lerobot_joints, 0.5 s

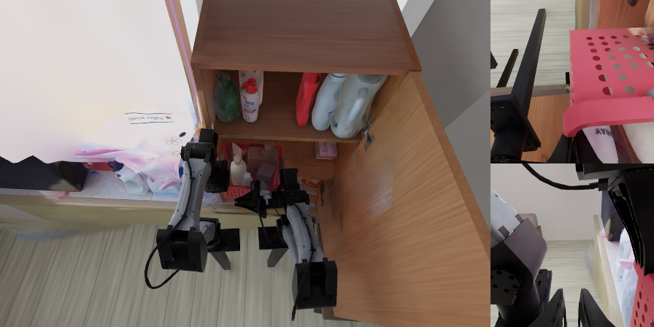R joints 1 37 14 -45 -84 -65, 89 30 145, 2 99 -10, 100 -2 -5, 12. L joints -7 62 57 -82 17 -92, 152 71 147, 2 -29 -96, 99 -10 5, 4. Camera -196 11 972, 46 -1 -89, -5 -100 -1
{"right_j1.pos": 1.3, "right_j2.pos": 36.9, "right_j3.pos": 14.3, "right_j4.pos": -45.2, "right_j5.pos": -83.9, "right_j6.pos": -64.6, "right_grip.pos": 12, "left_j1.pos": -7.2, "left_j2.pos": 62.1, "left_j3.pos": 57.1, "left_j4.pos": -81.6, "left_j5.pos": 16.8, "left_j6.pos": -91.6, "left_grip.pos": 4}

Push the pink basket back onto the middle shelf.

{"right_j1.pos": -0.5, "right_j2.pos": 45.1, "right_j3.pos": 17.2, "right_j4.pos": -41.7, "right_j5.pos": -79.4, "right_j6.pos": -69.1, "right_grip.pos": 12, "left_j1.pos": -6.8, "left_j2.pos": 60.4, "left_j3.pos": 54.8, "left_j4.pos": -73.8, "left_j5.pos": 17.7, "left_j6.pos": -91.4, "left_grip.pos": 0}
